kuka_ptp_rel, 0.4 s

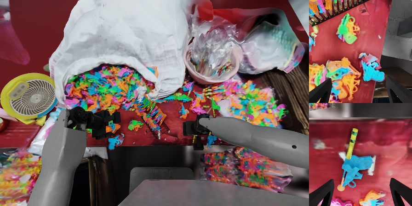R joints -31 -49 81 107 65 21 64, 360 -144 56, 11 -1 -99, 0 100 -1, 75. L joints -21 24 5 -118 -45 19 89, 345 262 166, 8 -37 -93, -98 -19 0, 72. Torso joints -195. Base. Head 0 66. Camera 162 61 863, 40 0 -91, 0 -100 0

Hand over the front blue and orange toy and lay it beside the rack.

R: PTP_REL {A1 -7.10, A2 6.25, A3 -4.32, A4 -8.96, A5 -12.39, A6 7.88, A7 5.34}
R: GRIP(76.0)
L: GRIP(73.1)
SET_base({forward 0.0, left 0.0, turn_left -0.05})
